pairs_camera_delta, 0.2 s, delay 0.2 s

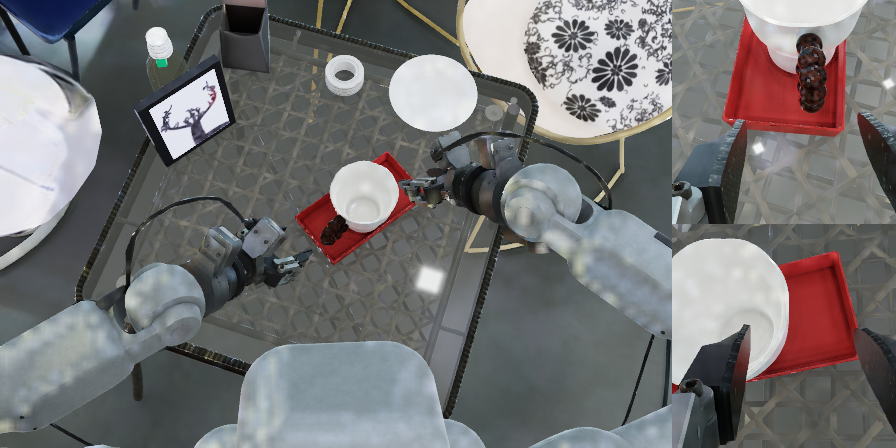R 123 -68 1391, -41 -12 90, 86 -36 35, 51. L -62 27 1374, 49 -23 84, 74 62 -26, 50. Camera 1407, 0 -38 -92

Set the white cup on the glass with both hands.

R: position x=-7 y=-2 z=+4 rotation rx=-1.0 ry=+0.3 rz=-0.7 grip=-1 | L: position x=+9 y=+2 z=+5 rotation rx=-1.0 ry=-0.3 rz=+0.6 grip=-1
